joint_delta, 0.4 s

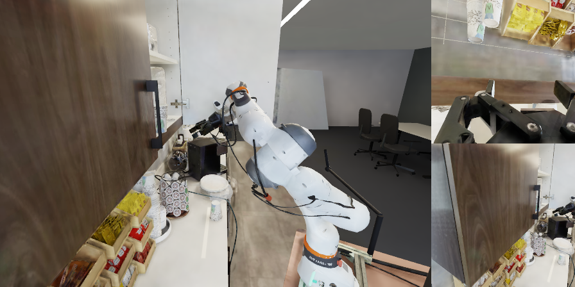R joints 68 53 -120 -116 108 75 -95, 620 -20 621, 65 61 -45, -70 71 -3, 88. Camera 38 789 879, 46 -84 -29, -88 -48 0

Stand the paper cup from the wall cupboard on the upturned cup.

R649494355486493511610500
